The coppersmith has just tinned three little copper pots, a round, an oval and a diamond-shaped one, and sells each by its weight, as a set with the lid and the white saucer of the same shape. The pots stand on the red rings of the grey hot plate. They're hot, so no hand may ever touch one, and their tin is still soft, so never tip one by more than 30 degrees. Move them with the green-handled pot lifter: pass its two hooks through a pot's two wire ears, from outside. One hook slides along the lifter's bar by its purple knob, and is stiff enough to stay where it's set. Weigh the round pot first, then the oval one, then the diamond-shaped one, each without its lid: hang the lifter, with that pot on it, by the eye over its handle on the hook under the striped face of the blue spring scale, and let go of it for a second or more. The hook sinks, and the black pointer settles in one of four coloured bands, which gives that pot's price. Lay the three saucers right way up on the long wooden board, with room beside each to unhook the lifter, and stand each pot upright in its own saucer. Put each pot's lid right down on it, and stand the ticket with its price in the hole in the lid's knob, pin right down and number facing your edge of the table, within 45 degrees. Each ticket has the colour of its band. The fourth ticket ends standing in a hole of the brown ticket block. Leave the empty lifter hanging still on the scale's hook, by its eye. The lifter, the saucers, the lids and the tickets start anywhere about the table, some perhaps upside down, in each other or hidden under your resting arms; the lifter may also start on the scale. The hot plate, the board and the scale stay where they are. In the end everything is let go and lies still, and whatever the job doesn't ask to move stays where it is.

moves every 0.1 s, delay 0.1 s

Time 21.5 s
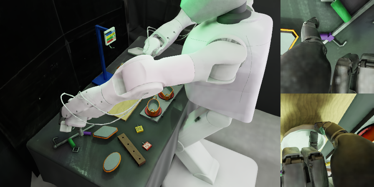C543 R500706498492600497579508561001e579623556 L417699406476595479439502579094e498603380

R500504500
R500504500
R500504500
R500503500
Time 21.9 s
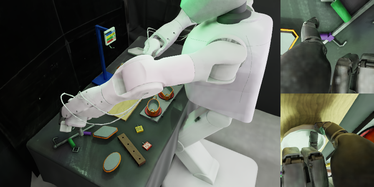C543 R500707498492600497579508561001e578624556 L417699406476595479439502579094e498603380

R500502500e496496499
R500503500e496496499
R499503500
R500503500
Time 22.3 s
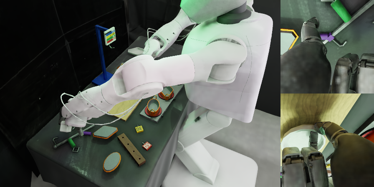C543 R500708498492600497579508561001e577623556 L417699406476595479439502579094e498603380

R500503499
R500503500
R500503500
R500502500
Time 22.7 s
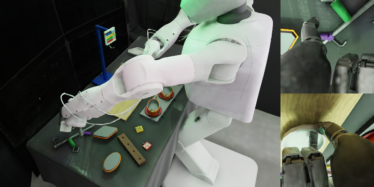C543 R500710498492600497579508561001e577624555 L417699406476595479439502579094e498603380

R500502500
R500503500
R500503500
R500500500
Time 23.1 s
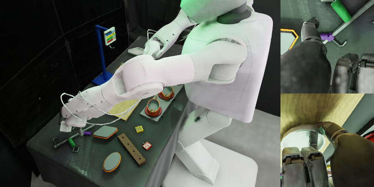C543 R500710498491600497579509561001e577624555 L417699406476595479439502579094e498603380

hold
hold
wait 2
R500501500500500500522
R500501500500500500522
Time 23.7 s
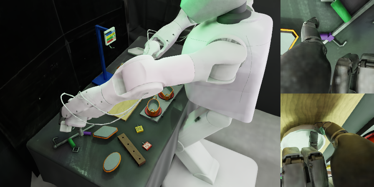C543 R500710498491600497579509561004e577624555 L417699406476595479439502579094e498603380

R500500500500500500512
hold
hold
hold
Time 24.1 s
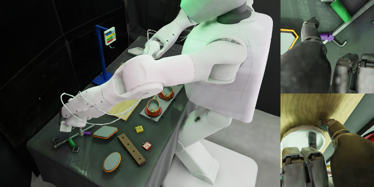C543 R500710498491600497579508561019e577624555 L417699406476595479439502579094e498603380

hold
R500494500
R500487500
R499478501
R500471501
R500463501
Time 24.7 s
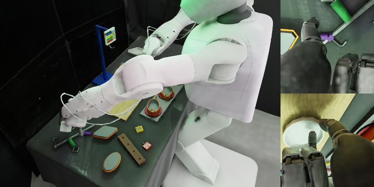C543 R500703498491600497579508561019e578620557 L417699406476595479439502579094e498603380

R500458501
R499463501
R499470501
R500484500
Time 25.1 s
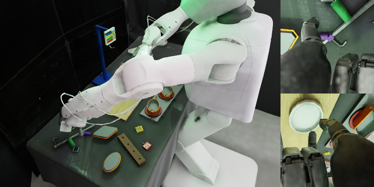C543 R500687498491600497579509561019e581614560 L417699406476595479439502579094e498603380

R500496500
hold
hold
R499502505498503499500e503503501
R494505521493511496500e510510504
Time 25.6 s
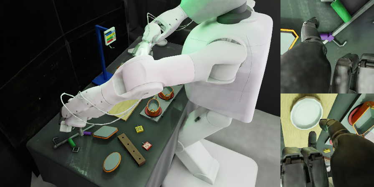C543 R500685499492600497580509560019e583613561 L417699406476595479439502579094e498603380

R489510543487522494500e520518506
R490517567482532492500e530523508
R498525592479539490500e537525508
R513530614479544490500e544523507
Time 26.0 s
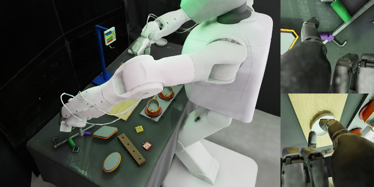C543 R496690522496597476597509523019e592620563 L417699406476595479439502579094e498603380

R533533630481547492500e548518505
R554531639484548494500e549512503
R572523639488547496500e547505502
R581512627493542498500e542499501
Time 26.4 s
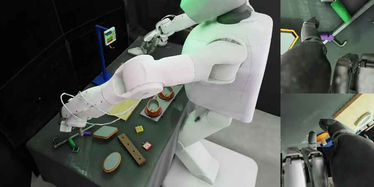C543 R514702579480588457588497452019e611627564 L417699406476595479439502579094e498603380

R580502606498535500500e534495500
R565495578500526501500e525494500
R541495545500515500500e513496500
R515498515500505500500e505498500
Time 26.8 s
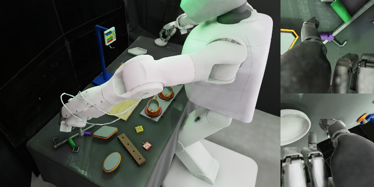C543 R545703619462587468556494417019e625626564 L417699406476595479439502579094e498603380

R502500502
hold
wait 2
R500503500
R499506500
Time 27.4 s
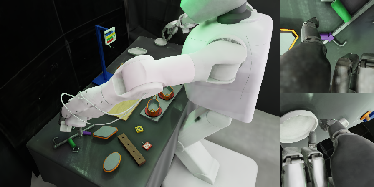C543 R547703622461587469554494416019e625626564 L417699406476595479439502579094e498603380

R499510499
R499512499
R499512499501499500505
R499511499501499500505
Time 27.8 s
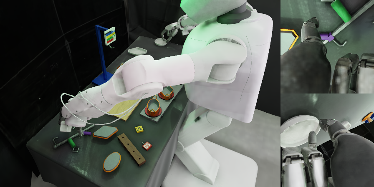C543 R547707622461587469554494416020e623628564 L417699406476595479439502579094e498603380

R499510499
R499510499
R499509499
R498507499
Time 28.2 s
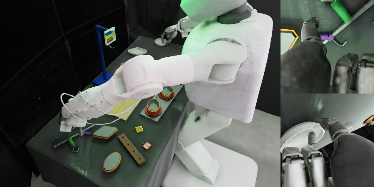C543 R546711621461587469555495416022e620631563 L417699406476595479439502579094e498603380

R499505499500500500485
R499504499500500500485
R500503500500500500486
R500501500500500500492
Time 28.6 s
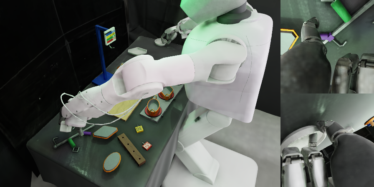C543 R546713621461587469554495416006e619633562 L417699406476595479439502579094e498603380

hold
hold
hold
R500494500
R500487500
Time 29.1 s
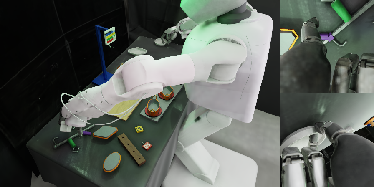C543 R546713621461587469555495416002e619632562 L417699406476595479439502579094e498603380

R500479498
R499474495
R497469488
R494465481
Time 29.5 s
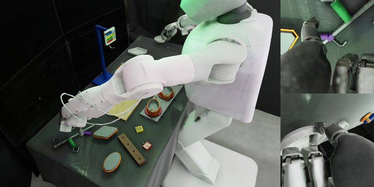C543 R545703618461587469555494416002e626625564 L417699406476595479439502579094e498603380

R495468483
R497473486
R499486493
R500497500
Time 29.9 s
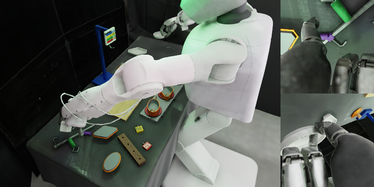C543 R542691611461587469555494416001e634616565 L417699406476595479439502579094e498603380

hold
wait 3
R492502492499499500500e497502500
R472508468496496500500e490510501
R446512435493491500500e479519501
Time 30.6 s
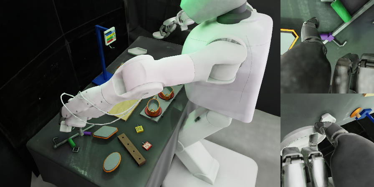C543 R539692608462586467556493417001e632617565 L417699406476595479439502579094e498603380

R428509405491487499500e467524501
R419498380492483499500e457525499
R422484364495479500500e449523496
R435471356498476501500e445518492
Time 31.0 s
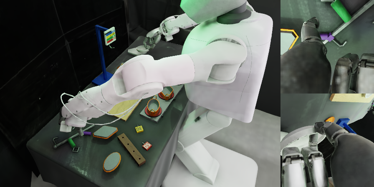C543 R508693564472582451572484432001e618626564 L417699406476595479439502579094e498603380

R453461359502476502500e444512489
R471458373505478503500e447506487
R487461394506480504500e454500486
R497469422506485504500e465498488
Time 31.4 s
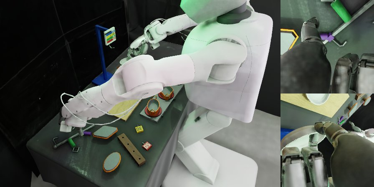C543 R489677508487584447591488459001e596631561 L417699406476595479439502579094e498603380

R500482456504491503500e479498492
R501494484502497501500e492499497
R500499497
hold
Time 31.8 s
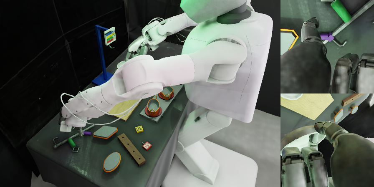C543 R488671491490586450595493469001e587630558 L417699406476595479439502579094e498603380

hold
hold
R498511493500499500500e496505496
R493536473500496502500e484516484
R492561447501492504500e473528469
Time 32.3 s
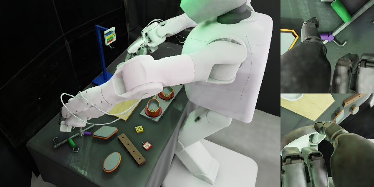C543 R487675489490586451595494470001e585632555 L417699406476595479439502579094e498603380

R499570430503488505500e470533459
R506559429503487506500e475529459
R507536450501490505500e485519471
R504513479500496502500e495507488
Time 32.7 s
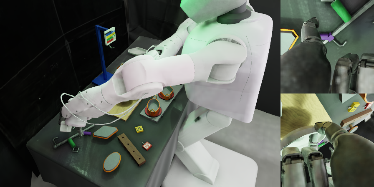C543 R486701463491588453599503485001e574643542 L417699406476595479439502579094e498603380

R501501496
hold
hold
hold
